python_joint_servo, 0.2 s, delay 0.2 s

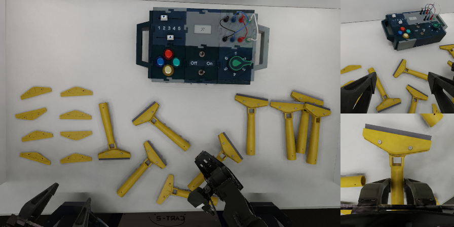R joints 36 7 51 -2 32 -98, 200 -140 69, 0 0 -100, -70 -72 0, 24. L joints -17 -61 55 -9 40 1, 217 200 359, 75 -36 -56, -35 -93 13, 71. Camera 431 -9 875, -8 1 -100, 0 -100 -1
right.servo_j([0.625, 0.128, 0.898, -0.033, 0.553, -1.706])
right.gripper.move(0.024)
left.servo_j([-0.302, -1.059, 0.960, -0.162, 0.704, 0.025])
left.gripper.move(0.071)

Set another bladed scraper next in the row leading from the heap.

right.servo_j([0.501, 0.220, 0.745, -0.034, 0.621, -2.160])
right.gripper.move(0.012)
